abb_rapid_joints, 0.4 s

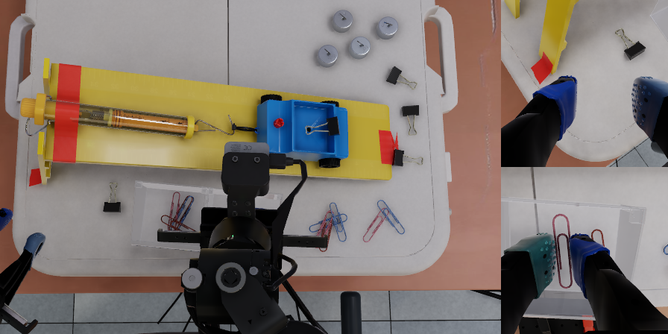R joints 5 -1 -34 77 6 -36 -48, 240 -15 41, 34 -1 -94, -3 -100 1, 9. L joints 19 -46 10 89 -27 -24 -1, 222 217 93, 61 -41 -68, -56 -83 0, 36. Camera 204 -35 638, 16 3 -99, 1 -100 -2
T_ROB_R: MoveAbsJ [5.3,-1.4,-34.3,76.7,5.6,-35.6,-47.9], vmax, fine, tool0;
T_ROB_R: g_MoveTo 8.6;
T_ROB_L: MoveAbsJ [19.3,-45.6,10.3,89.3,-27.2,-23.8,-0.6], vmax, fine, tool0;
T_ROB_L: g_MoveTo 36.4;

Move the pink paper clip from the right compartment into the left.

T_ROB_R: MoveAbsJ [7.4,0.8,-39.9,88.8,0.6,-33.4,-61.8], vmax, fine, tool0;
T_ROB_R: g_MoveTo 6.8;
T_ROB_L: g_MoveTo 36.7;
